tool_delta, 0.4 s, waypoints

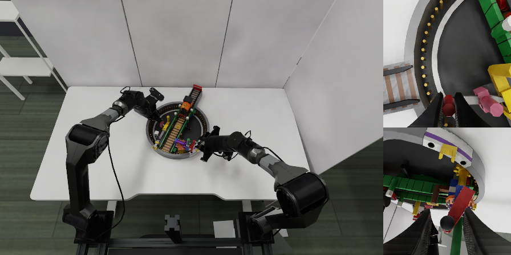R 54 804 396, -54 76 37, -38 17 -91, 31. L -146 868 567, 26 94 24, 72 -2 -69, 10. Camera 939, 2 86 51, 100 -3 0

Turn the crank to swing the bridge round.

R500500500500500500490 L500500500500500500495
